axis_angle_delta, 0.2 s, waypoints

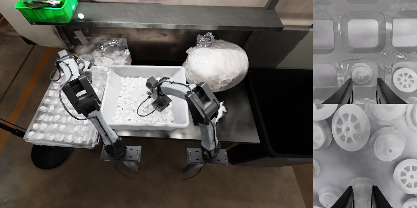R 264 20 26, -2 -2 -100, 70 -71 0, 20. L 387 460 113, 29 -4 -96, -7 -100 2, 26. Camera -178 38 901, 48 1 -88, 4 -100 0

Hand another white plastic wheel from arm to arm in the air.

right position: 0.2 0.2 1.4; rotation: 0.61 -0.79 0.05 2.3; gripper: 1.5
left position: -0.1 0.0 1.6; rotation: 0.59 -0.81 0.00 1.9; gripper: 2.6
